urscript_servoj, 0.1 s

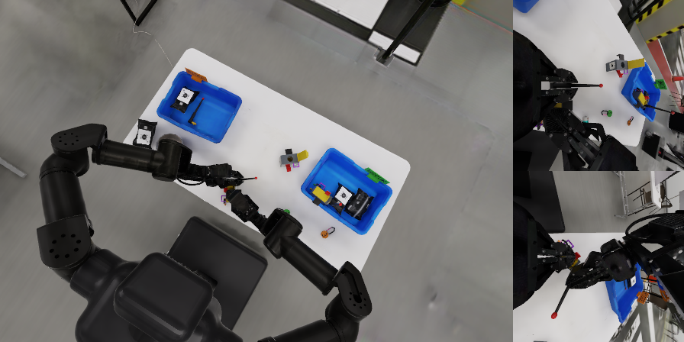R joints 116 -135 -80 -118 -57 27 -4, 315 63 92, 16 70 -70, 98 -22 0, 0. L joints -65 57 -97 -118 67 30 9, 385 62 79, 34 -55 -77, -85 -53 0, 12. Camera 292 -82 1152, 15 9 -98, 52 -85 0
servoj([2.0213, -2.3606, -1.3964, -2.0681, -0.9977, 0.4659, -0.0650]) # right
rq_move(255) # right
servoj([-1.1359, 1.0003, -1.6855, -2.0627, 1.1647, 0.5289, 0.1525]) # left
rq_move(225) # left

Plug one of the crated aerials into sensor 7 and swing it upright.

servoj([2.0220, -2.3599, -1.3919, -2.0654, -0.9993, 0.4745, -0.0659]) # right
servoj([-1.0341, 1.0958, -1.7165, -2.0483, 1.0066, 0.2526, 0.0842]) # left
rq_move(255) # left
